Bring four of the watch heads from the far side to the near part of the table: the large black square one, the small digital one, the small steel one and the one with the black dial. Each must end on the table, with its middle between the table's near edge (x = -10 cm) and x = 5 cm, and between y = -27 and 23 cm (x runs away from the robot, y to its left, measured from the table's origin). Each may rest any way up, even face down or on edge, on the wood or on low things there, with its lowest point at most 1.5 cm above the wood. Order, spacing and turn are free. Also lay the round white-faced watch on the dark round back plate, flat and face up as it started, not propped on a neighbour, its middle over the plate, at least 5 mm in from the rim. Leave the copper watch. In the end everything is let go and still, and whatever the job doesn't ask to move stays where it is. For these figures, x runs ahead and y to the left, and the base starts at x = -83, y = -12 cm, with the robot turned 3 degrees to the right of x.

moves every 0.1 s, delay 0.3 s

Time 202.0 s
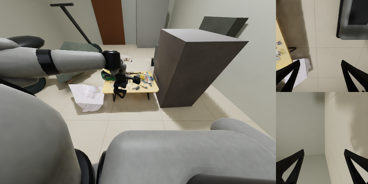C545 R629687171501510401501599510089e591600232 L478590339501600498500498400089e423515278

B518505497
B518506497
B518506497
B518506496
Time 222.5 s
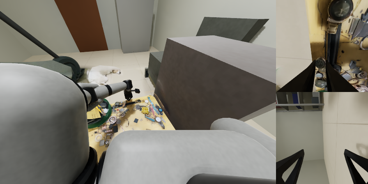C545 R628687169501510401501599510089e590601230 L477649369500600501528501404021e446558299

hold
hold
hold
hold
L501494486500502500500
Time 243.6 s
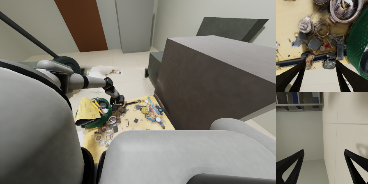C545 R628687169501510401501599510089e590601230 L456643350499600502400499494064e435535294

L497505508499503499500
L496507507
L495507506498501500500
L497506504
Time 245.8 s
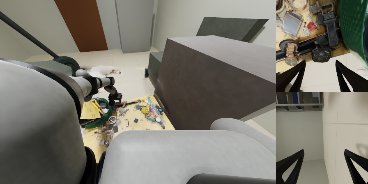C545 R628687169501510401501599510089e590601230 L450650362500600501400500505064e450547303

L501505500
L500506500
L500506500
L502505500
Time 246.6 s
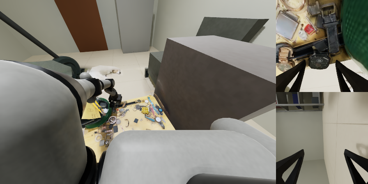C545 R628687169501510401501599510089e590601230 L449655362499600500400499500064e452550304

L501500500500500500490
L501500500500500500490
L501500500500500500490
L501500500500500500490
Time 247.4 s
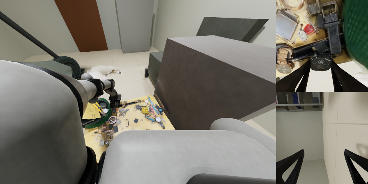C545 R628687169501510401501599510089e590601230 L449656362500600500400500500043e453551304

L500497500500500500495
L500495500500500500505
L500494500
L497494500
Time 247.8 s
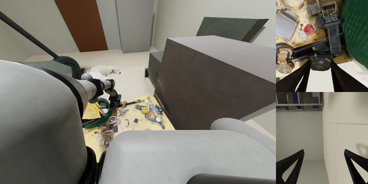C545 R628687169501510401501599510089e590601230 L449656362500600500400500500043e453551304

L494493501
L495492501
L497492501
L496492501
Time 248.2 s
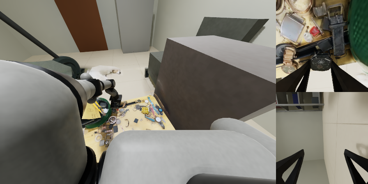C545 R628687169501510401501599510089e590601230 L451655361501600500400501501042e452550303

L496493500
L497493499
L497493499
L497492499
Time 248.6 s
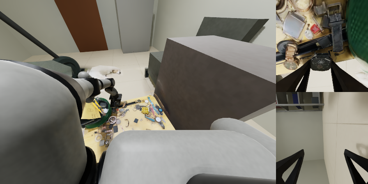C545 R628687169501510401501599510089e590601230 L451653361501600500400501501042e451549303

L497493498
L497493498
L498494499
L498494499
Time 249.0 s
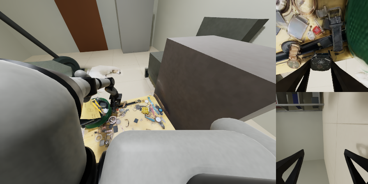C545 R628687169501510401501599510089e590601230 L452651360501600500400501501042e449547302

L497495500
L496497501
L495497502
L496498501
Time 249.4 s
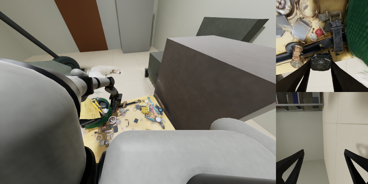C545 R628687169501510401501599510089e590601230 L452650359501600499400501501042e447545301

L496498501
L496498501
L497498501
L499499501
hold
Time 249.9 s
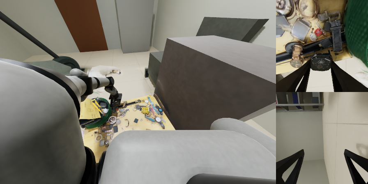C545 R628687169501510401501599510089e590601230 L452650359501600499400501501042e446545301

hold
L509494490500498500500
L519488480500496500500
L513489485500497500500
L508491487501494501500
L513494479500491501500
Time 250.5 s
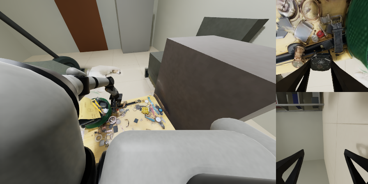C545 R628687169501510401501599510089e590601230 L455649356501600499400501499042e444543300

L524495471499492499500
L512496485500495500500
L511497485500495500500
L515499480501492501500
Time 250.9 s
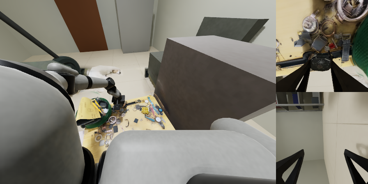C545 R628687169501510401501599510089e590601230 L462646348500600500401500490042e437537295

L525499470499492500500
L515499482499495500500
L514498485500494500500
L515499481501491501500
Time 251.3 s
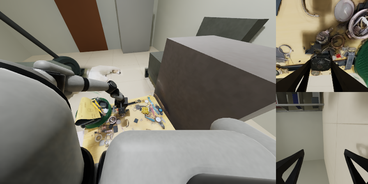C545 R628687169501510401501599510089e590601230 L469645340500600500402500480042e433533291

L526500470499492499500
L516500481499495499500
L514500482500495500500
L516500478500492501500
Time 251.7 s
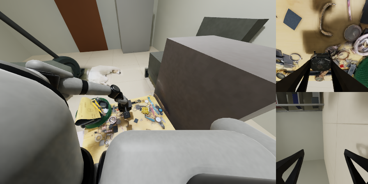C545 R628687169501510401501599510089e590601230 L477644333500600501404500471042e431532289

L527500468498492499500
L517500483499495499500
L516501482499495500500
L520501476500492501500
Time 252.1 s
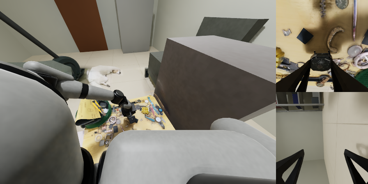C545 R628687169501510401501599510089e590601230 L484644324500600501408500461042e430532288

L529500467499492499500
L520501479499496499500
L518503481499495499500
L521505478499492500500
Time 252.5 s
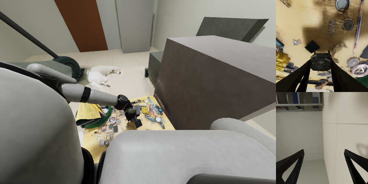C545 R628687169501510401501599510089e590601230 L491644317499600502413500452042e430534288

L527505470498494499500
L520504478498497499500
L511509489
L507514493
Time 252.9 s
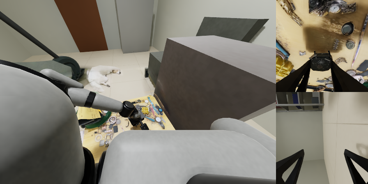C545 R628687169501510401501599510089e590601230 L498645309499600502418500443042e432538290

L506516493
L506513495
L507509499
L506506500
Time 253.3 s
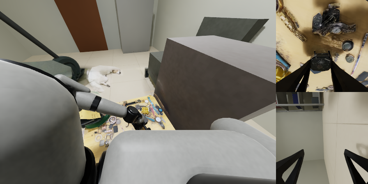C545 R628687169501510401501599510089e590601230 L502649303499600499419499441042e434543291

L503506500
L503506501
L502506501
L503506502
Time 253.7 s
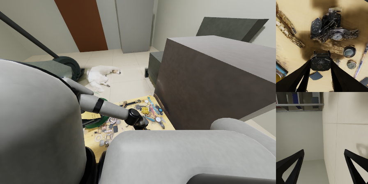C545 R628687169501510401501599510089e590601230 L504652302499600499419498441042e436547292

L503506502
L504505501
L504503501501501498514
L504501501501501498514
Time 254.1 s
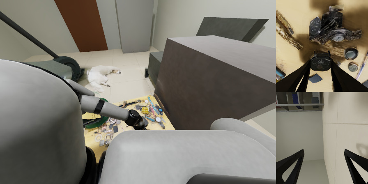C545 R628687169501510401501599510089e590601230 L503654302498600499419498441042e436548292

L503501502501501499509
L503501502
L503500501
L503500500
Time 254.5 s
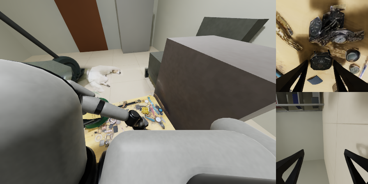C545 R628687169501510401501599510089e590601230 L503655302499600499419499441054e436549292

L502500500
hold
hold
hold
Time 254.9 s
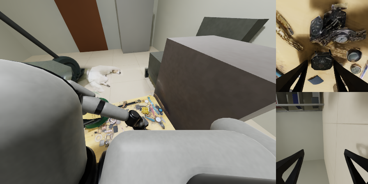C545 R628687169501510401501599510089e590601230 L504655303499600500419499441055e436549292

L500492500
L500484500
L502473503500497500500
L498467510500493501500
L500477523499490501500
L504488534500489501500
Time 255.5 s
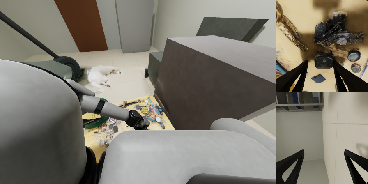C545 R628687169501510401501599510089e590601230 L506652302501600500418501442055e436547292

L504496535500488502500
L504498517498493501500
L506500517498494501500
L506501525498491501500
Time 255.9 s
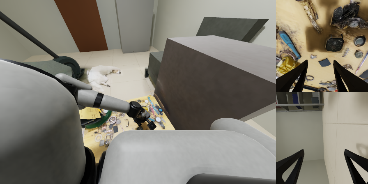C545 R628687169501510401501599510089e590601230 L507644313501600502426502432055e436544293

L510500533499489500500
L506500521498492501500
L505502518498492501500
L507501525498490501500
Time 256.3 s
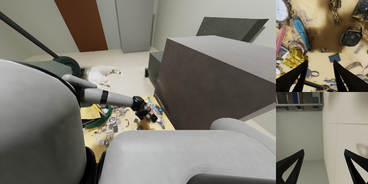C545 R628687169501510401501599510089e590601230 L510643324500600502434502425055e439547296

L509500534499489500500
L507499521498493500500
L507500518498493500500
L508502523497490501500
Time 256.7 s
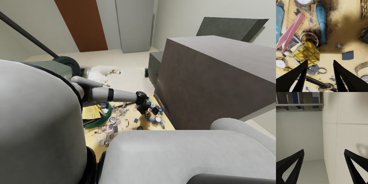C545 R628687169501510401501599510089e590601230 L512644336500600502444502417055e444550298

L510500533498488500500
L509499520498493500500
L509500518498493500500
L508502523498491500500
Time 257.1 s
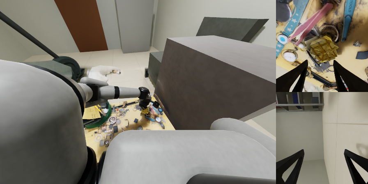C545 R628687169501510401501599510089e590601230 L515644348499600502454501411055e450554301

L509500528499490499500
L508499518499494500500
L508503513498497500500
L506506511498497500500
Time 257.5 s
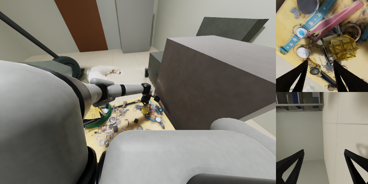C545 R628687169501510401501599510089e590601230 L518645359500600501465501406055e458556304

L504505511499497500500
L505504508
L505503506499499500500
L503501503
